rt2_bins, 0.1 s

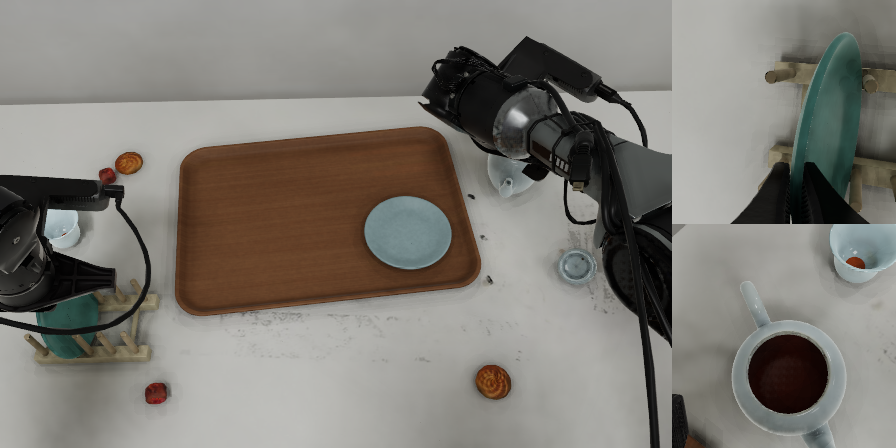R 506 -219 116, 42 -46 -78, -74 -67 0, 92. L 300 315 113, 19 26 -95, 9 -97 -24, 4. Camera 11 -3 672, 56 1 -83, -1 -100 -2

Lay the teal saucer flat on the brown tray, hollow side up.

0 127 126 127 133 135 140 18 128 128 137 128 128 127 255
